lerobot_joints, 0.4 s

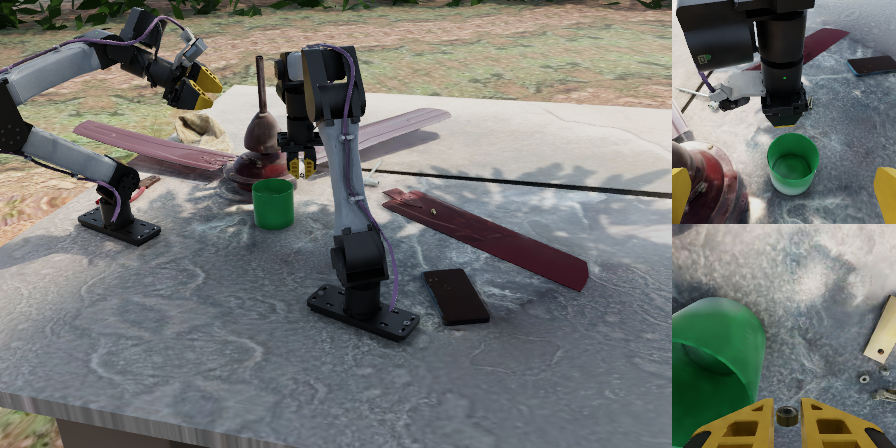R joints 50 120 105 -75 0 14, 263 -4 110, 0 0 -100, 58 -81 0, 9. L joints -14 38 51 -46 41 23, 171 154 289, 44 -79 -42, -87 -49 1, 92. Camera -837 -781 711, 74 47 -48, 53 -85 -1
{"right_j1.pos": 49.5, "right_j2.pos": 119.9, "right_j3.pos": 105.5, "right_j4.pos": -75.3, "right_j5.pos": 0.2, "right_j6.pos": 14.0, "right_grip.pos": 10, "left_j1.pos": -14.5, "left_j2.pos": 38.4, "left_j3.pos": 50.9, "left_j4.pos": -46.0, "left_j5.pos": 41.0, "left_j6.pos": 23.1, "left_grip.pos": 99}

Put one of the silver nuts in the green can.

{"right_j1.pos": 58.5, "right_j2.pos": 122.0, "right_j3.pos": 110.5, "right_j4.pos": -78.8, "right_j5.pos": -0.2, "right_j6.pos": 29.6, "right_grip.pos": 0, "left_j1.pos": -14.5, "left_j2.pos": 38.4, "left_j3.pos": 50.9, "left_j4.pos": -46.0, "left_j5.pos": 41.0, "left_j6.pos": 23.1, "left_grip.pos": 100}
